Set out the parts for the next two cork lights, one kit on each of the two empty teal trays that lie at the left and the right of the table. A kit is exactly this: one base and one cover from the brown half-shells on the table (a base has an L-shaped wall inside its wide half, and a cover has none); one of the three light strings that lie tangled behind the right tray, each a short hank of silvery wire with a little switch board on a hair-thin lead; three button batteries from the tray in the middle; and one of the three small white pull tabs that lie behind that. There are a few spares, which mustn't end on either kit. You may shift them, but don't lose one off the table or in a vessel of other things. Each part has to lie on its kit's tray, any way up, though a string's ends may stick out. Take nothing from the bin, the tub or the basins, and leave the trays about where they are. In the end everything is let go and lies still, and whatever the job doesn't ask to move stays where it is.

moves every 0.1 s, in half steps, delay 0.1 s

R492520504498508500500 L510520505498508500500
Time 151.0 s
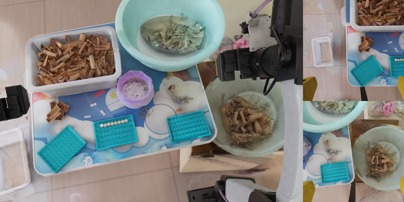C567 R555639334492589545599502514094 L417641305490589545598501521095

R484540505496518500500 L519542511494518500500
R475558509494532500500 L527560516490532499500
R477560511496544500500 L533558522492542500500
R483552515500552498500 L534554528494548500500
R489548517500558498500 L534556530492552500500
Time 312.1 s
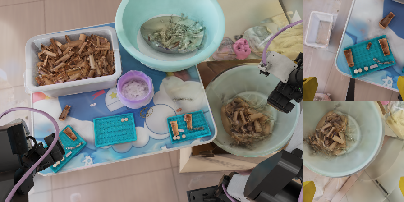C567 R590668333512595529557469576093 L426679285477588541587499550093

done
